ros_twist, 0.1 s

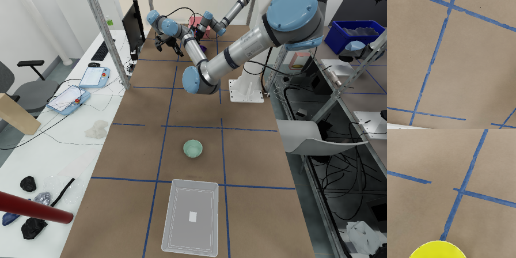R 448 -464 98, 44 26 -86, 33 -94 -11, 26. L 511 -11 316, -44 -26 -86, 33 -94 11, 26. Camera 375 1119 1004, 3 -58 -82, -100 -4 0

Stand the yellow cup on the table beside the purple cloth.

right_twist: {linear: {x: -0.019, y: -0.010, z: 0.055}, angular: {x: 0.00, y: 0.00, z: 0.00}}
right_gripper: {position: 0.026}
left_twist: {linear: {x: 0.000, y: 0.000, z: 0.000}, angular: {x: 0.00, y: 0.00, z: 0.00}}
left_gripper: {position: 0.026}
